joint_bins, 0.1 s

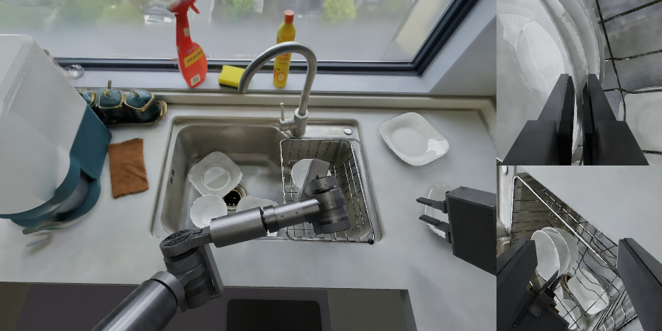R joints 155 -49 -115 -126 69 109 124, 432 -289 333, 59 28 -76, -68 -32 -65, 41. L joints -136 -111 162 -71 -21 91 34, 536 -46 181, 33 -12 -94, -88 32 -35, 3. Camera 229 131 921, 47 1 -88, 2 -100 0

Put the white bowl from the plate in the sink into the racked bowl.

128 128 128 128 128 128 128 132 128 128 128 129 128 127 128 0
